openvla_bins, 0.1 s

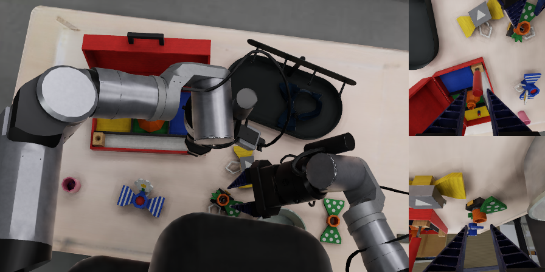R 67 138 1156, -62 23 75, 16 97 -17, 41. L -7 -3 1106, -3 20 98, -34 92 -19, 36. Camera 1222, 0 -18 -98

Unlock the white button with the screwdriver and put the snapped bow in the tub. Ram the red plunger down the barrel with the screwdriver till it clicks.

127 129 130 128 128 129 104 129 129 131 128 128 128 90
